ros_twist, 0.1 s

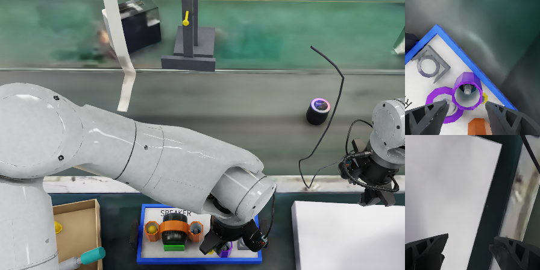R 362 -342 144, 0 0 -100, 98 18 0, 45. L 269 -49 94, 0 1 -100, -72 70 1, 34. Camera 0 11 855, 58 -1 -81, 0 -100 1

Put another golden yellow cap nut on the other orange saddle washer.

right_twist: {linear: {x: 0.000, y: 0.000, z: 0.000}, angular: {x: 0.00, y: 0.00, z: 0.00}}
right_gripper: {position: 0.045}
left_twist: {linear: {x: -0.004, y: 0.002, z: 0.099}, angular: {x: 0.00, y: 0.00, z: 0.00}}
left_gripper: {position: 0.033}
